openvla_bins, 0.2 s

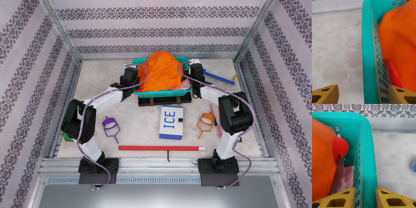R 198 -188 1024, -5 -51 86, 100 -4 4, 16. L -144 -142 990, -5 -39 92, 100 5 8, 46. Camera 945, -2 -50 -87

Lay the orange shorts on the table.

128 128 128 128 128 128 2 127 134 133 120 124 132 124
